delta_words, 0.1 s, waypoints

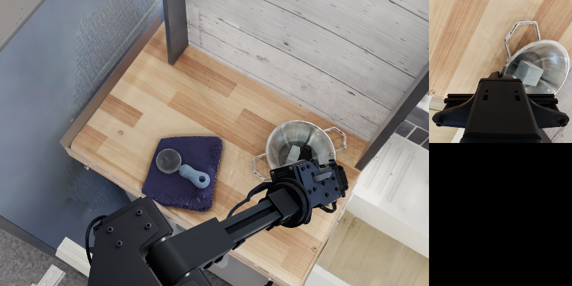R 121 724 213, 2 95 30, 1 -30 95, 6. Camera 763, 0 94 35, 100 0 0

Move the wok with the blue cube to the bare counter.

R right 1 down 12 tipaway 0 open 23
